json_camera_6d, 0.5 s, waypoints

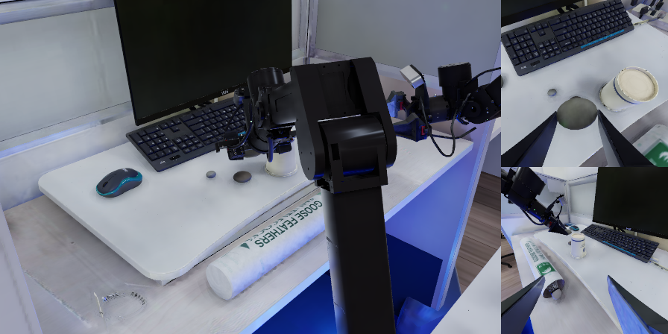R 275 -99 1007, -98 18 3, -6 -50 87, 87. L 2 -31 943, -22 24 94, 95 -16 27, 56. Camera 516, 0 -87 -49
{"right": {"position": [0.275, -0.099, 1.007], "rotation": [-0.170, -0.849, -0.499, -0.062, -0.497, 0.866], "gripper": 0.087}, "left": {"position": [0.002, -0.031, 0.943], "rotation": [-0.215, -0.957, 0.196, 0.951, -0.159, 0.266], "gripper": 0.056}}

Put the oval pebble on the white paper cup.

{"right": {"position": [0.275, -0.100, 1.006], "rotation": [-0.170, -0.849, -0.500, -0.062, -0.497, 0.866], "gripper": 0.088}, "left": {"position": [0.080, -0.064, 0.937], "rotation": [-0.134, -0.968, 0.212, 0.982, -0.101, 0.158], "gripper": 0.053}}
